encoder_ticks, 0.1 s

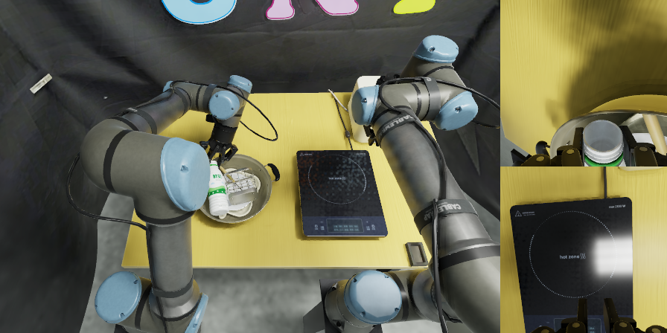R joints -85 -78 -108 -85 96 7, 410 -376 279, 0 9 -100, -4 -100 -9, 17. L joints -104 -117 -92 -94 104 -37, 448 124 89, -44 35 -83, 21 -86 -47, 35. Camera -118 -33 999, 53 2 -85, 0 -100 -2
1086,1160,823,1081,3139,2132,17,870,721,999,975,3227,1631,35

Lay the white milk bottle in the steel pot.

1086,1160,823,1081,3139,2132,17,871,719,995,980,3226,1631,0
